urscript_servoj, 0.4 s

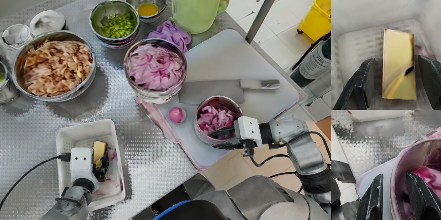R joints 41 -38 -54 -45 42 27 76, 132 -187 90, 49 74 -46, 84 -55 0, 23. L joints -30 59 -16 -34 -84 63 23, 292 92 15, 61 -45 -66, -59 -81 1, 45. Camera 103 -11 618, 30 -21 -93, -57 -82 0
servoj([0.7135, -0.6647, -0.9422, -0.7877, 0.7353, 0.4694, 1.3321]) # right
rq_move(182) # right
servoj([-0.5320, 1.0368, -0.2730, -0.5925, -1.4714, 1.0934, 0.4003]) # left
rq_move(114) # left

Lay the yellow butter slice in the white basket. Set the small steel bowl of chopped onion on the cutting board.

servoj([0.8209, -0.8419, -1.3271, -0.6743, 1.1040, 0.5808, 1.3908]) # right
rq_move(101) # right
servoj([-0.4235, 1.1668, 0.0001, -0.7307, -1.4531, 0.9777, 0.1885]) # left
rq_move(105) # left
